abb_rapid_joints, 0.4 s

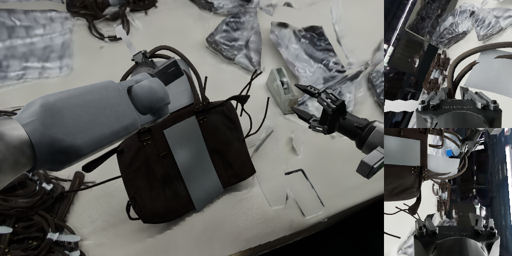R joints -107 17 86 127 1 7 -32, 487 -282 480, 84 49 -23, 21 9 97, 70. L joints -72 -76 116 -97 -107 26 -27, 711 69 467, 90 -5 -42, -40 -44 -80, 25. Camera 95 44 1008, 54 -9 -83, -16 -99 0
T_ROB_R: MoveAbsJ [-107.5,16.5,85.8,126.5,0.9,6.7,-31.9], vmax, fine, tool0;
T_ROB_R: g_MoveTo 69.8;
T_ROB_L: MoveAbsJ [-72.4,-76.4,116.2,-96.7,-107.3,25.6,-27.3], vmax, fine, tool0;
T_ROB_L: g_MoveTo 24.6;

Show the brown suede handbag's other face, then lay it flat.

T_ROB_R: MoveAbsJ [-106.2,3.4,83.9,118.5,-6.6,16.1,-23.6], vmax, fine, tool0;
T_ROB_R: g_MoveTo 69.7;
T_ROB_L: MoveAbsJ [-78.9,-70.8,116.4,-109.5,-96.1,20.6,-34.8], vmax, fine, tool0;
T_ROB_L: g_MoveTo 0.0;
